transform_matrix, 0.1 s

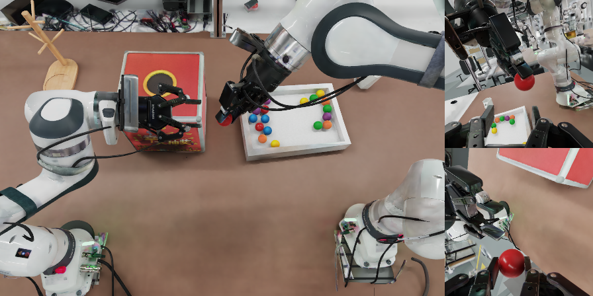R 227 -25 485, -31 60 -74, 26 -69 -67, 34. L 254 46 462, 1 -98 -18, -96 5 -29, 51. Camera -73 23 1027, 38 -5 -92, -9 -100 2
right matrix: 0.915 0.256 -0.311 0.227 0.398 -0.694 0.600 -0.025 -0.063 -0.673 -0.737 0.485; gripper: 0.034
left matrix: -0.296 -0.955 0.005 0.254 -0.172 0.048 -0.984 0.046 0.940 -0.292 -0.178 0.462; gripper: 0.051

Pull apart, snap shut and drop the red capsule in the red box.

right matrix: 0.891 0.288 -0.352 0.240 0.433 -0.773 0.464 -0.005 -0.138 -0.566 -0.813 0.484; gripper: 0.000
left matrix: -0.338 -0.941 0.015 0.240 -0.189 0.052 -0.981 0.040 0.922 -0.334 -0.196 0.478; gripper: 0.052
